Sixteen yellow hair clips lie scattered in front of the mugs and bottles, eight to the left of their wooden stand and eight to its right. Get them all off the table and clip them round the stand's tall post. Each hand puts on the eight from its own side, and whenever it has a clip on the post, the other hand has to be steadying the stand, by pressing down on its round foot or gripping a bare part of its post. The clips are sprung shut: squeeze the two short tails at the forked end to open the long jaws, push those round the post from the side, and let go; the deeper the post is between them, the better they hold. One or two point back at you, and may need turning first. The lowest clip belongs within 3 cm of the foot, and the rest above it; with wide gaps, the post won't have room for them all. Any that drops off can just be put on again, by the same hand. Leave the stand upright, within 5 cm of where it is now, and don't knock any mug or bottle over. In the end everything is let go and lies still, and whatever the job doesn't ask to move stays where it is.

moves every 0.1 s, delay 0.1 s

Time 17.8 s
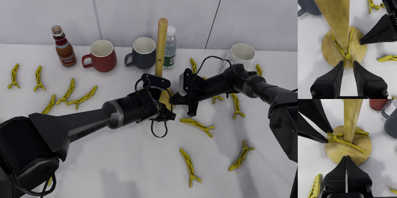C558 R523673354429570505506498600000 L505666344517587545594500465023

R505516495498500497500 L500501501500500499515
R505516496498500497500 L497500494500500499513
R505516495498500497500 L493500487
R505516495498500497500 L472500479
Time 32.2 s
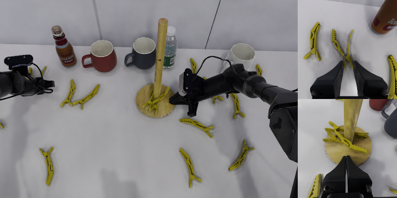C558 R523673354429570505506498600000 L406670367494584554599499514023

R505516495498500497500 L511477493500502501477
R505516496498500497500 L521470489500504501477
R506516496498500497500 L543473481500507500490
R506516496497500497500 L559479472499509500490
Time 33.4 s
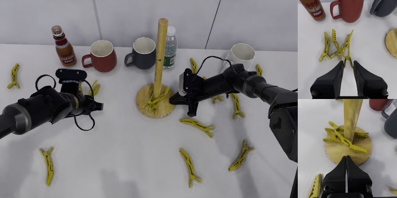C558 R523673354429570505506498600000 L455657343509584553599498486023

R505516495498500497500 L566490465501511501490
R505516495498500497500 L567489467501510500490
R505516496498500497500 L569489472502509500490
R505516496498500497500 L570491475501509500490
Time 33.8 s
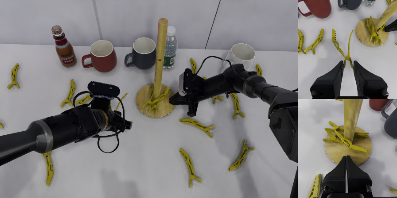C558 R523673354429570505506498600000 L477655330516584551596498473023

R505516496497500497500 L558497485501507501490
R505516495497500497500 L546500494501505501490
R506516496498501497500 L528501503502503501490
R505516496498500497500 L517501507
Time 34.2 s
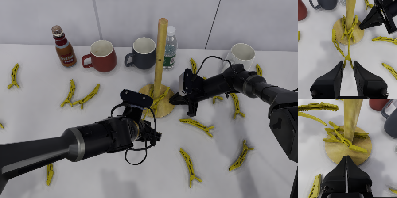C558 R523673354429570505506498600000 L495656325521584550594498465023

R505516495497500497500 L509499506
R505516495497500497500 L506497504
R505516496498500497500 L504495503
R505516495498500497500 L503495502
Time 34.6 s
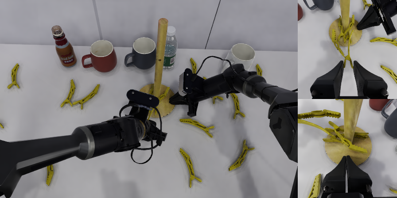C558 R523673354429570505506498600000 L498657326520584550594498465023

R505516495497500497500 L503495502
R505516495497500497500 L502496501
R505516496498500497500 L501498501
R505516495498500497500
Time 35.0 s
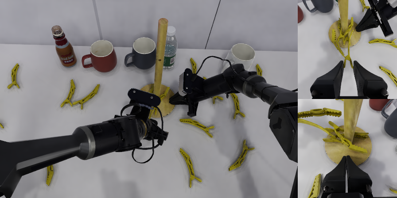C558 R523673354429570505506498600000 L499656326521584551593499464023

R506516495498500497500
R506516496498500497500
R505516496498500497500
R505516495497500497500
R505516495497500497500
R505516495498500497500 L502500507
R505516495498500497500 L504501513
R505516495498500497500 L507501523
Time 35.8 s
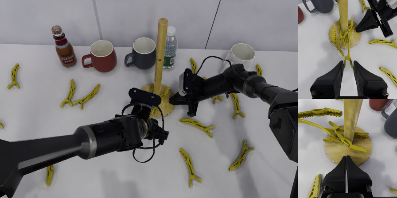C558 R523673354429570505506498600000 L499656327521583551593499464023

R505516495498500497500 L507502530
R505516496498500497500 L507503532
R505516496498500497500 L507503531
R505516495497500497500 L506503526
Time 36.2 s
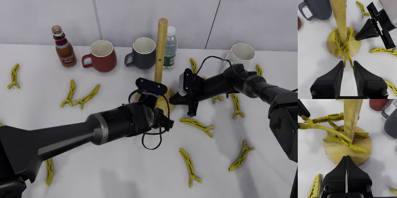C558 R523673354429570505506498600000 L503656336520583552593500464023

R505516495497500497500 L505502522
R505516495497500497500 L503501515
R505516495498500497500 L501501511
R505516495498500497500 L499501506
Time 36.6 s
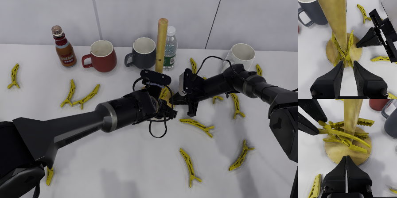C558 R523673354429570505506498600000 L505657343520583551593500464023

R505516496497500497500 L499501504
R506516496497500497500 L499500502
R505516496497501497500 L499499502
R505516495498500497500 L499499502
R505516495498500497500 L499499502
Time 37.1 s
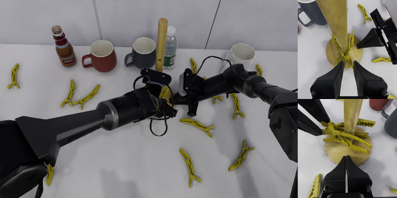C558 R523673354429570505506498600000 L505657344519584551593500464023

R505516495498500497500 L499499501500500499515
R505516495497500497500 L500499501500500499515
R505516495498500497500 L497499495500500499513
R505516495497500497500 L495498490
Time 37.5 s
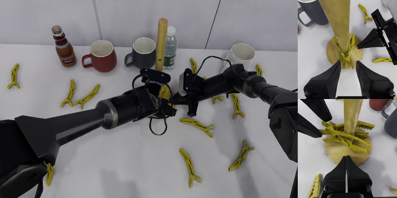C558 R523673354429570505506498600000 L505657344520584551593500464036

R505516495497500497500 L478497486500499500500
R505516496497500497500 L464496484500498500500
R505516496498500497500 L445495492500496500500
R505516495498500497500 L431494502501494500500
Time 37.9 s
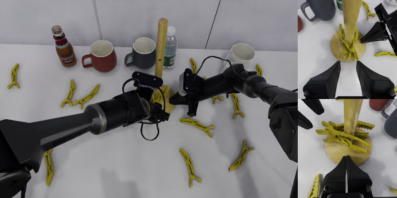C558 R523673354429570505506498600000 L498657340519585550594499465037

R506516495498500497500 L423494510501493501507
R506516496497500497500 L423495513500493501507
R505516496498500497500 L424497514500493500506
R505516495498500497500 L425498514500493500500
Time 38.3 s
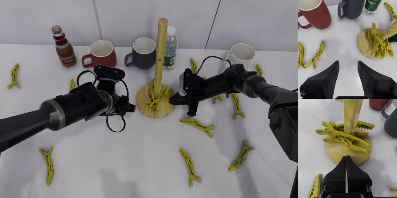C558 R523673354429570505506498600000 L473654344514584552597500474044

R505516495497500497500 L425500514500493500500
R505516495498500497500 L425502515499493500500
R505516495498500497500 L425504515499492500505
R505516495497500497500 L426505514499492500505
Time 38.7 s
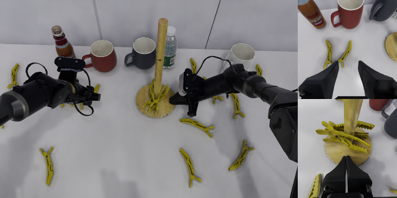C558 R523673354429570505506498600000 L447654351509585552599499484047

R505516495497500497500 L427507514500492501505
R505516495497500497500 L427509516500492501500
R505516495498500497500 L426510518500493501500
R505516495498500497500 L426509519500493500500
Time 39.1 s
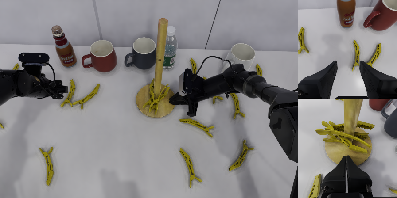C558 R523673354429570505506498600000 L425656355504586552600500493052

R505516495497500497500 L427510518500493500500
R505516495497500497500 L429512517499493500500
R505516495497500497500 L438512513499495500500
R505516496498500497500 L447511511498496499500
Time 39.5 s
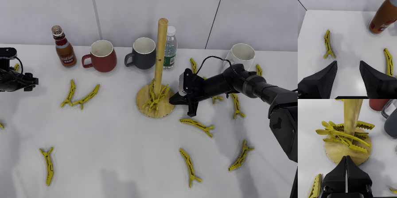C558 R523673354429570505506498600000 L400659363499585553600500502052

R505516495498500497500 L464508507
R505516495498500497500 L477507504
R505516495497500497500 L490505501
R506516496497500497500 L498504500
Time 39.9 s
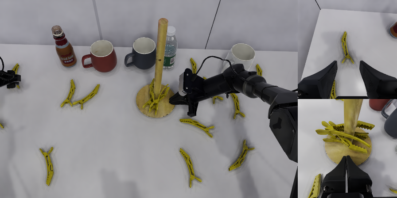C558 R523673354429570505506498600000 L384662367497585552600500507052

R506516496497500497500 L502502499
R505516495498500497500 L502502499
R505516495498500497500 L502502499
R505516495498500497500 L501502499
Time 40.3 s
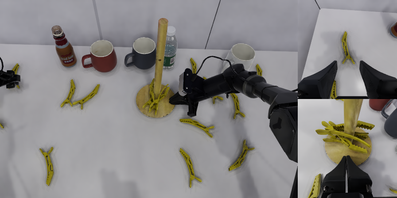C558 R523673354429570505506498600000 L384662367497586552600500506052

R505516495497500497500
R505516495497500497500
R505516495498500497500
R505516495498500497500
R505516495497500497500
R505516495497500497500
R505516495498500497500
R505516495498500497500 L500511503500499500500
R505516495497500497500 L499522506
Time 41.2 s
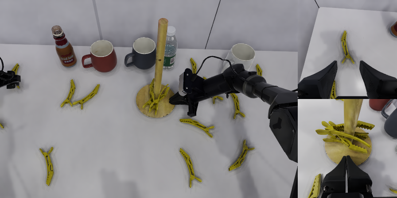C558 R523673354429570505506498600000 L384663366498586551600499506052

R505516496497500497500 L499524508501498501500
R505516495497500497500 L499520507
R505516495498500497500 L500511505
R505516495498500497500 L503506502
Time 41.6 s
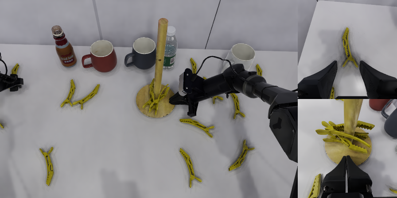C558 R523673354429570505506498600000 L383669368497586551600499508052

R505516496498500497500 L504504500
R505516495497500497500 L504503500
R506516495497500497500 L504502500
R505516496498500497500 L504503500
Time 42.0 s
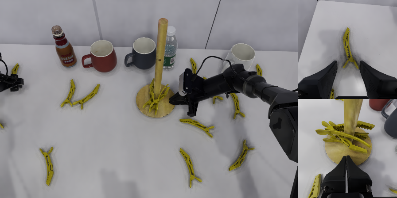C558 R523673354429570505506498600000 L383670369496586551600499508052

R505516495498500497500 L504502500
R505516495498500497500 L502502500
R505516495497500497500 L501500500500500500460
R505516495497500497500 L500500499500500500460
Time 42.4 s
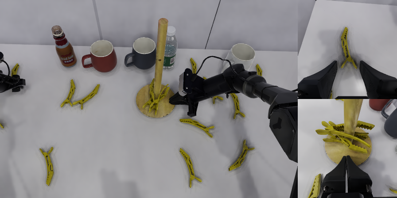C558 R523673354429570505506498600000 L384670369496586551600500508045

R505516495497500497500 L501492499500500500461
R505516495498500497500 L501484498500500500477
R505516495498500497500 L514476493500502500477
R505516496498500497500 L526469489500503500477
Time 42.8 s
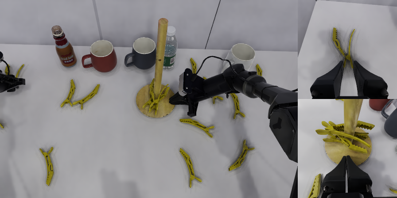C558 R523673354429570505506498600000 L384669368497586552600499508023

R506516496497500497500 L547471481499506500490
R506516495497500497500 L562477474499507500490
R505516495497500497500 L572484470499508500490
R505516495498500497500 L574488469499508500490
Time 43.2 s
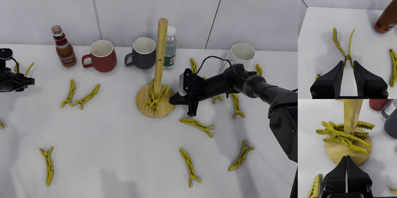C558 R523673354429570505506498600000 L400661362500586551600499502023

R505516495498500497500 L572488471501508501490
R505516495497500497500 L571488471501508501490
R505516495497500497500 L571487471502508500490
R505516495498500497500 L571487472502508500490
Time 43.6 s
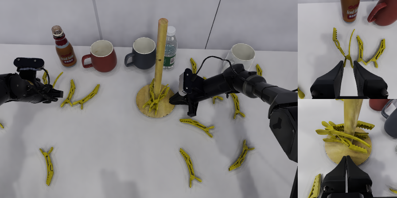C558 R523673354429570505506498600000 L422658352505587550600499493023

R505516495498500497500 L571487472501508500490
R505516495497500497500 L571487472501508500490
R505516495497500497500 L571488470500508501490
R505516495498500497500 L570489468500507501490
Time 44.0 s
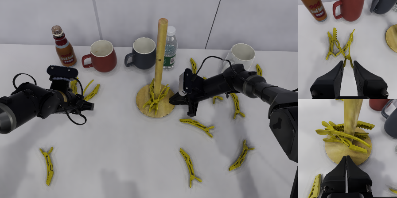C558 R523673354429570505506498600000 L450654341512586550598498480023

R505516495498500497500 L569489469500507501490
R505516495497500497500 L569486472501506500490
R505516495497500497500 L571486477502506500490
R505516495498500497500 L572489479501506501490
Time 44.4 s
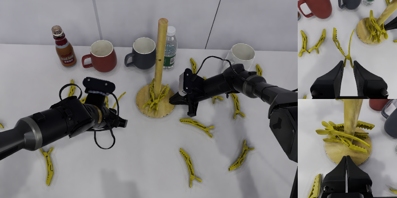C558 R523673354429570505506498600000 L475652330517586548595498470023

R505516495498500497500 L561494488501504501490
R505516495498500497500 L550498496501503501490
R505516495497500497500 L531501505
R506516496498500497500 L519502510
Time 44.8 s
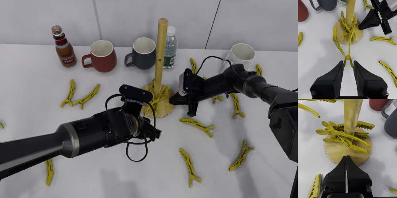C558 R523673354429570505506498600000 L495651324520586546593497464023

R506516495497500497500 L508500510
R505516495497500497500 L502497508
R505516495498500497500 L499496505
R505516495498500497500 L499495505
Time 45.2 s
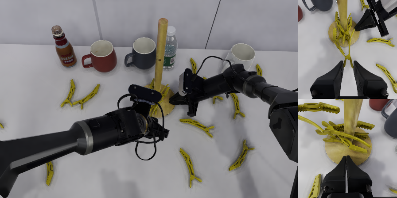C558 R523673354429570505506498600000 L499653325520586546593497464023

R505516495497500497500 L499495505
R505516495497500497500 L499495505
R505516495497500497500 L499496504
R505516495498500497500 L499498502
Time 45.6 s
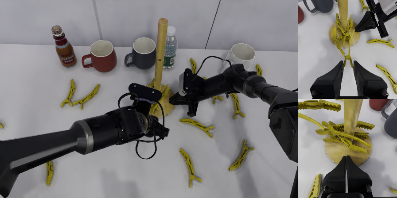C558 R523673354429570505506498600000 L499652326520586547593498464023

R505516495498500497500
R505516495497500497500
R505516495498500497500
R505516495498500497500
R505516495497500497500
R505516496498500497500 L501500507
R505516495498500497500 L501501514
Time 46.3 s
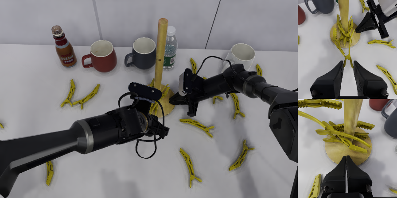C558 R523673354429570505506498600000 L499652327519586548594499465023

R505516495497500497500 L504501524
R505516495497500497500 L505502530500500500490
R505516496498500497500 L508502531
R505516495498500497500 L509503530
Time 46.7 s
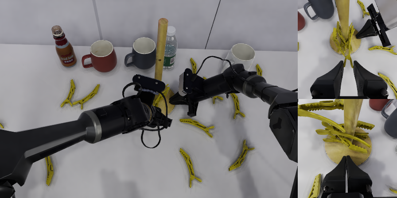C558 R523673354429570505506498600000 L501652333519585549593499464023

R505516495497500497500 L508503525
R506516495497500497500 L506502520
R505516496498501497500 L504501513
R505516495498500497500 L502501509
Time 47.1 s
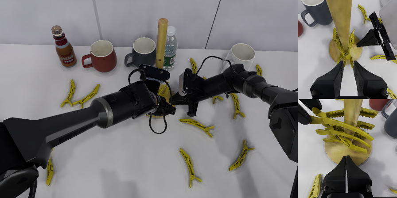C558 R523673354429570505506498600000 L504653342519585549593500464023

R505516495497500497500 L501501505
R505516496498500497500 L500501503
R505516495498500497500
R505516495497500497500
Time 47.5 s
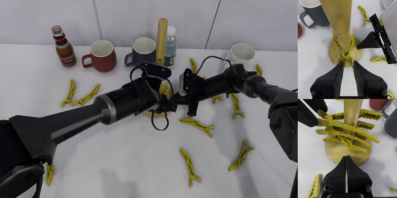C558 R523673354429570505506498600000 L505653344518586548593500464023

R506516496497500497500
R506516495497500497500
R505516495498500497500 L499499500500500499516
R505516495498500497500 L499499500500500499516
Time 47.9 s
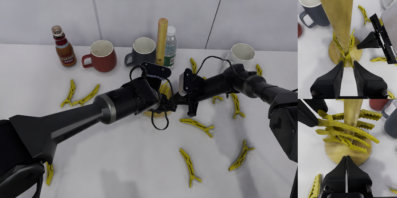C558 R523673354429570505506498600000 L505653344519586548593500464023

R505516495497500497500 L496499493501500500513
R505516495498500497500 L492499487
R505516495498500497500 L473500479500498500500
R505516495497500497500 L457501474500496500500
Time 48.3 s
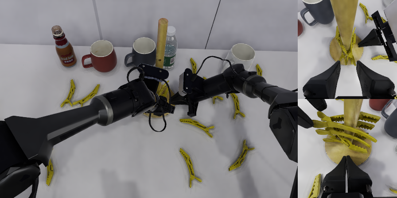C558 R523673354429570505506498600000 L502654342518586547594499465037

R505516495498500497500 L438503477501493500505
R505516495497500497500 L426505483501491499505
R505516495497500497500 L419506490501489499505
R505516495497500497500 L418506492501488500500
